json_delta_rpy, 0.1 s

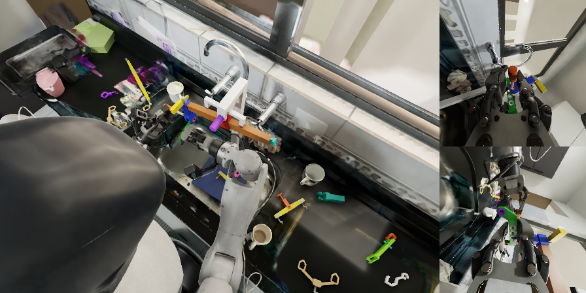R 401 169 216, -8 98 -18, -26 15 95, 18. L 431 283 220, 89 -11 45, -43 13 89, 16. Camera 149 -174 931, 35 28 -89, 62 -78 0

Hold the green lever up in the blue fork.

{"right": {"position": {"x": -0.4, "y": 0.4, "z": 2.3}, "grip": 0.00}, "left": {"position": {"x": 0.0, "y": -0.4, "z": 0.6}, "rotation": {"roll": 0.1, "pitch": -0.1, "yaw": -0.1}, "grip": 0.00}}
